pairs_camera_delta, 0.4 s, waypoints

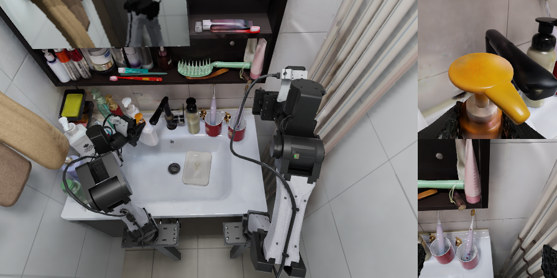R 183 -121 619, 7 -59 80, 100 6 -4, 94. L -278 -66 950, 57 -63 54, 82 50 -27, 29. Camera 946, -1 -53 -85

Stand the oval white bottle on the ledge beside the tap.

R: position x=+0 y=+0 z=+0 rotation rx=+0.1 ry=-0.1 rz=-0.1 grip=+1 | L: position x=+1 y=-23 z=+26 rotation rx=-2.5 ry=-0.2 rz=-3.6 grip=-10
